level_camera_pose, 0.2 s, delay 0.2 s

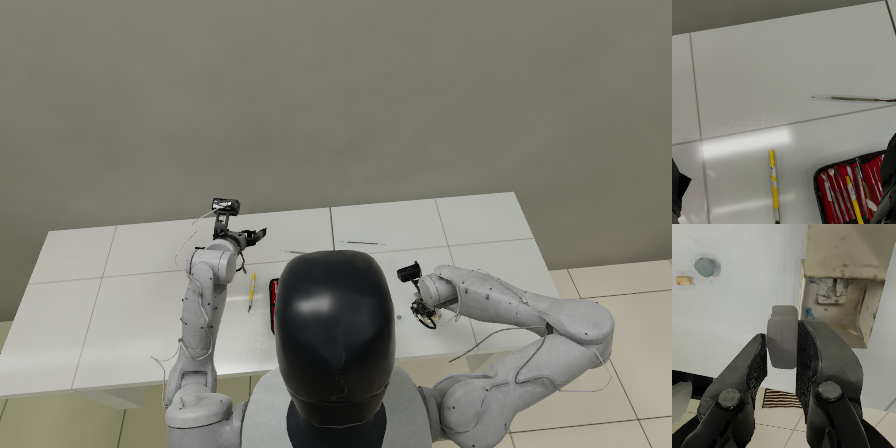R 235 1162 458, -5 99 14, 93 0 36, 17. L -301 954 634, 7 57 82, 100 1 -9, 120. Camera 1234, -2 83 56, 100 3 0
R559790365495599514593500536017 L425739409507557582600501491120

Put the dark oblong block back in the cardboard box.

R564791367496599512594500535000
